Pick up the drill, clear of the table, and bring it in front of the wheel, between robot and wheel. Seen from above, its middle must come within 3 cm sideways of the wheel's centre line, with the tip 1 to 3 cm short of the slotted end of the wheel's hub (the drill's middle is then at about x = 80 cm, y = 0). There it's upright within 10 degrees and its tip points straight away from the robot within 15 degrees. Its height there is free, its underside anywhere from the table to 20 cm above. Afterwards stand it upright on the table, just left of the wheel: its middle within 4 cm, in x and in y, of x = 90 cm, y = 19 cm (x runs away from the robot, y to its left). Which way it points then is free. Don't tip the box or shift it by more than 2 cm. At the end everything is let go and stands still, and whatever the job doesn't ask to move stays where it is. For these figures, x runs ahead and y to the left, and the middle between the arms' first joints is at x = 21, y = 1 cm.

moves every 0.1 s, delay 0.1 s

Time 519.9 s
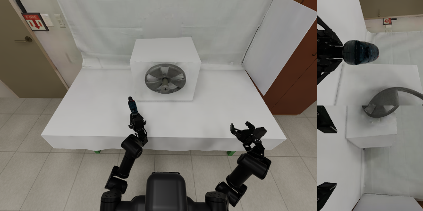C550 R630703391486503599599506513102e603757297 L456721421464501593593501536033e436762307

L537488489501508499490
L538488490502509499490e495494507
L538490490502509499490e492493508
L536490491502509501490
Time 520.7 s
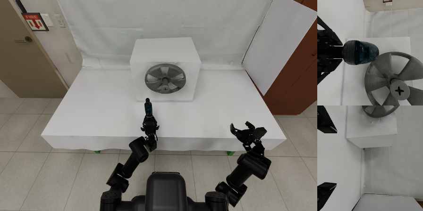C550 R630703391486503599599506513102e603757297 L488718412489501599599500511033e439760310

L536495493501507500490
L535496494501506500490
L532496495501505500490e505492510
L526496496501504500490e501491511
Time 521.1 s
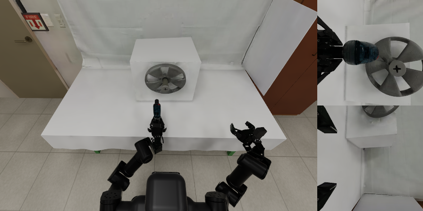C550 R630703391486503599599506513102e603757297 L500718410497501600600500503033e440758313

L519495498501503500490
L515495498
L510495498
L508495499e496492508
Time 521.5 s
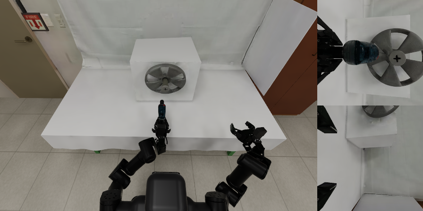C550 R630703391486503599599506513102e603757297 L507718409500501600600500500033e441756316

L507495499e494491509
L508494499
L508495499502501500490
L508495499
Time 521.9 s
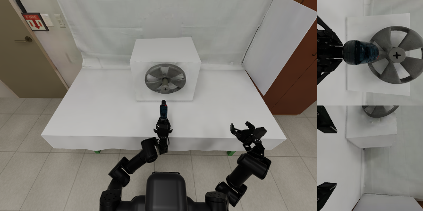C550 R630703391486503599599506513102e603757297 L510718408500501600600500500033e441754318

L508496499
L507495499
L503495499e497494506
L501494500e496494506
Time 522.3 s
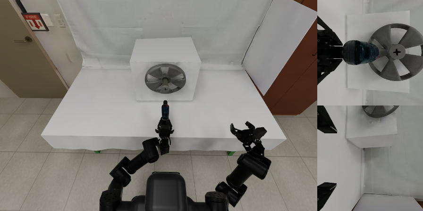C550 R630703391486503599599506513102e603757297 L512719408501501600600500499033e442754318

L499494501
L500495500
L500496500
L500496500
L500497499
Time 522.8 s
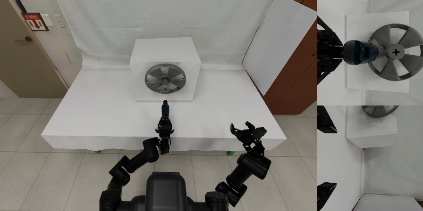C550 R630703391486503599599506513102e603757297 L512718408501500600600500499033e441753319

L500498499
hold
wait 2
L491500505
L482500510
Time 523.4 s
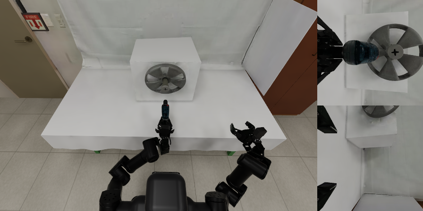C550 R630703391486503599599506513102e603757297 L512717408501500600600500499033e440753319

L471500515
L467500516
L465501517
L466502517
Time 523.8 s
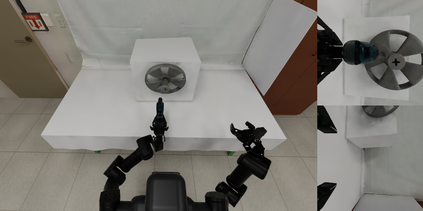C550 R630703391486503599599506513102e603757297 L502717414501500600600500499033e433752319

L466503517
L465504518
L477503511
L477504511
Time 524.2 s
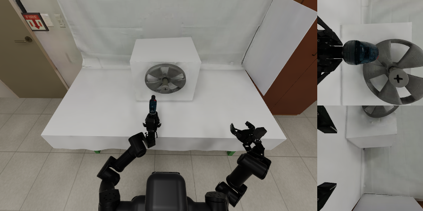C550 R630703391486503599599506513102e603757297 L489718421501499600600500499033e424750317

L473506514
L463508518
L476506512
L478509511
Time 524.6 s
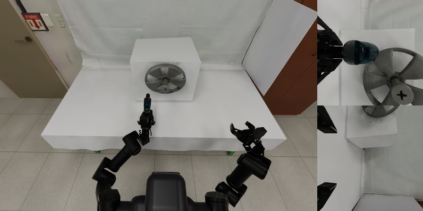C550 R630703391486503599599506513102e603757297 L479719426501499600600500499033e418749315

L476511513
L469513515
L479509510
L486511507
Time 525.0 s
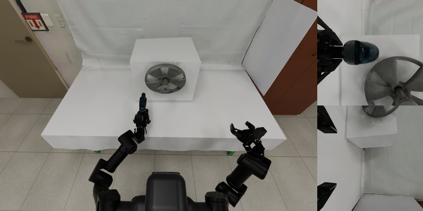C550 R630703391486503599599506513102e603757297 L471722431501499600600500499033e414748313

L489513505
L489515505
L491512504
L493509503
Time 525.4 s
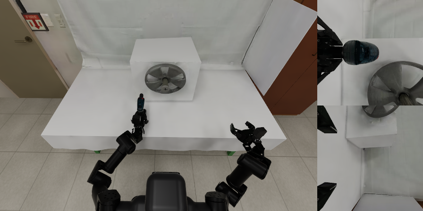C550 R630703391486503599599506513102e603757297 L467726433501499600600500499033e413749311

L495507502
L496508502e502505496
L497509501e503506496
L498510501
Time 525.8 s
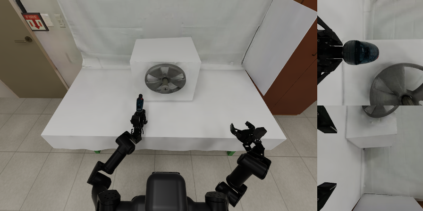C550 R630703391486503599599506513102e603757297 L465728434501499600600500499033e412749310

L499509501
L500505501
L501503500
L501502500
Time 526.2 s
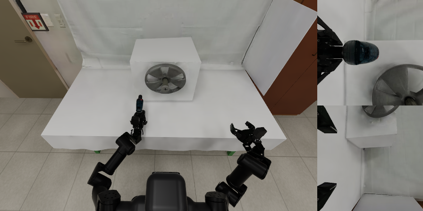C550 R630703391486503599599506513102e603757297 L464731434500499600600500500033e413751309

L501502500
L501502500
L501502500
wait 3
L500500500500500500525
L500500500500500500525
L500501500500500500522
L500501500500500500507
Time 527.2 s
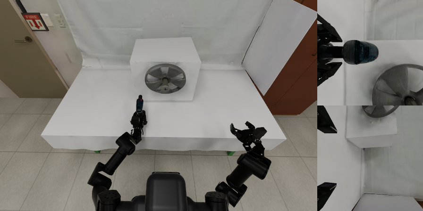C550 R630703391486503599599506513102e603757297 L464731434501499600600500499052e413751309

hold
hold
hold
L500501490500500500540
L501501480500500500540
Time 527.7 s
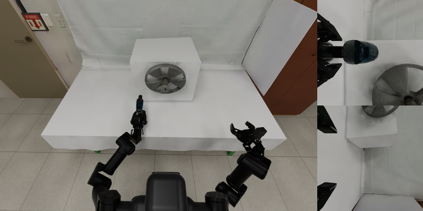C550 R630703391486503599599506513102e603757297 L465731433501499600600500499061e412751308

L500499473500500500536
L499498473500500500518
L499498476500500500507
L499499481
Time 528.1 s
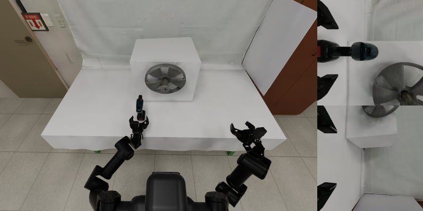C550 R630703391486503599599506513102e603757297 L465731424501499600600499499101e409752303

L499499484
L499499491
L499499493
L498498493
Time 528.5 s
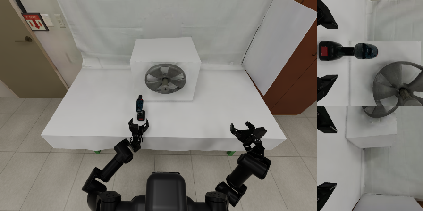C550 R630703391486503599599506513102e603757297 L465730419501499600600499499102e406753300

L498498492
L499498492e500504494
L499499492e500504494
L500498492
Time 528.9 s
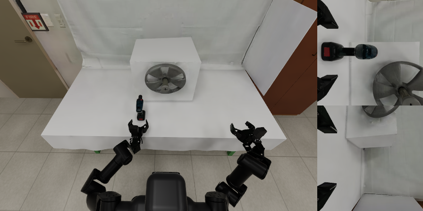C550 R630703391486503599599506513102e603757297 L465730416501499600600500499102e406753299

L499498494
L498499497
hold
hold
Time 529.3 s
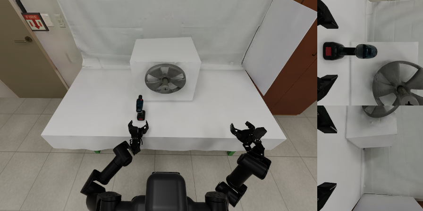C550 R630703391486503599599506513102e603757297 L465730414501499600600499499102e405753297

hold
hold
hold
hold
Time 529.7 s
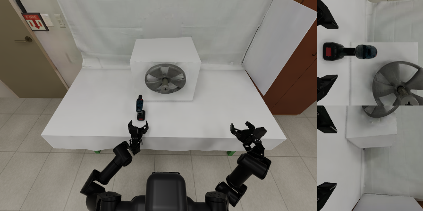C550 R630703391486503599599506513102e603757297 L464729414501499600600499499102e405753297

hold
hold
hold
hold
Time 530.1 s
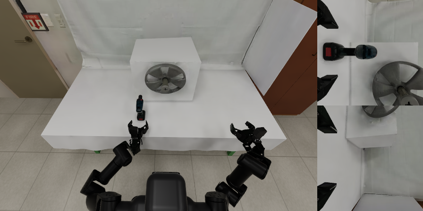C550 R630703391486503599599506513102e603757297 L464729414501499600600499499102e405753297

hold
hold
hold
hold
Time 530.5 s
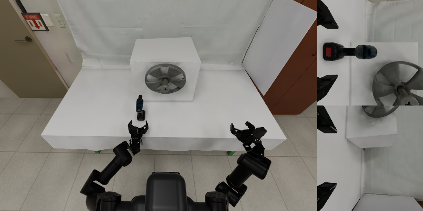C550 R630703391486503599599506513102e603757297 L464729414501499600600499499102e405753297

done
